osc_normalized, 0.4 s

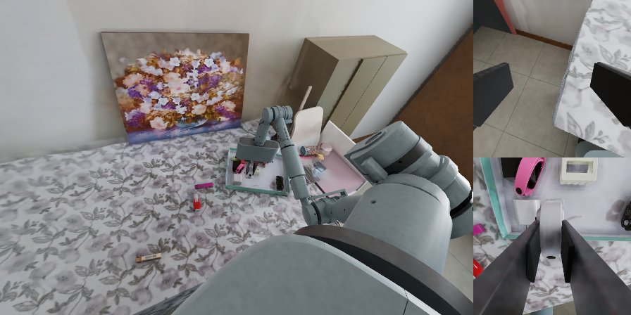R 398 -612 106, 0 0 -100, -75 -66 0, 19. L 526 399 109, 69 0 -73, 0 -100 0, 88. Base. Head -48 52. Camera 106 -43 862, 37 -56 -74, -72 -67 15

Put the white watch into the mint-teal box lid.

[-0.038, -0.101, -0.303, -0.003, -0.007, -0.014, 0.69, 0.002, -0.002, 0.001, 0.000, 0.000, 0.000, -0.98, 0.000, 0.000, -0.004, 0.000, 0.000]
